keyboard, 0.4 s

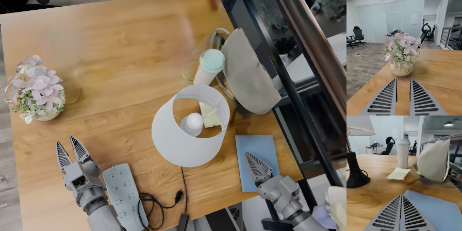R 403 832 163, -42 36 83, 89 1 45, 0. L -235 779 178, -53 35 78, 83 1 56, 33. Camera 878, 13 93 35, 99 -14 0

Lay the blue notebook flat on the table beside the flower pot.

R> d1 s1 L> a12 f4 w10 q1
